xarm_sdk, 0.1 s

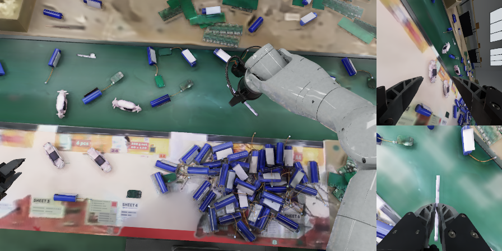R 528 -101 53, 13 13 -98, 69 -72 0, 5. L 254 515 105, 73 -34 -59, 40 -48 78, 63. Camera 92 40 1037, 32 2 -95, 6 -100 0
right.set_servo_cartesian([527.6, -101.4, 53.2, -179.9, -10.5, 43.7])
right.set_gripper_position(56)
left.set_servo_cartesian([254.0, 514.7, 105.4, 127.3, -12.4, 55.6])
left.set_gripper_position(683)

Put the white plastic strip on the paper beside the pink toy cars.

right.set_servo_cartesian([509.7, -71.1, 68.8, -179.7, -10.8, 43.8])
right.set_gripper_position(0)
left.set_servo_cartesian([254.0, 514.8, 105.4, 127.3, -12.5, 55.6])
left.set_gripper_position(692)
